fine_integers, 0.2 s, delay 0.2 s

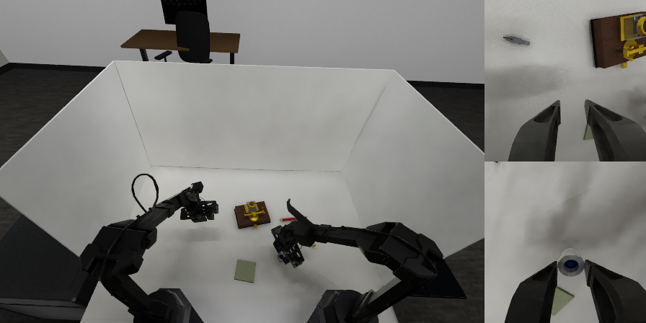R 206 -120 84, -1 0 -100, -89 -45 1, 32. L 332 178 144, 18 -34 -92, 0 -94 35, 27. Camera -114 69 943, 70 -3 -72, -1 -100 3
20574,-11986,8371,26715,-16433,-96,3226,33182,17806,14377,27775,428,2475,2699

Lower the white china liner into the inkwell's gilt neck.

20876,-11511,8775,26912,-16445,-53,1974,33194,17795,14389,27766,436,2504,2615
